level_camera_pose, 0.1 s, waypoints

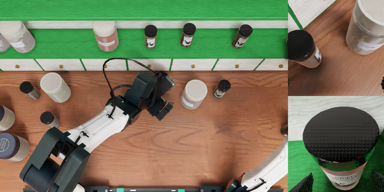R 558 750 495, -6 47 88, 100 3 5, 65. L 62 798 310, 56 70 45, 63 -1 -78, 101. Camera 906, 0 93 36, 100 0 0
R639688374494547588600503505065 L516699327556570545563499422101

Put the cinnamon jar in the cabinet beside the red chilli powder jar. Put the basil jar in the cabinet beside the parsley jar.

R641682359495545589600500506066 L517696325559564550565500424101
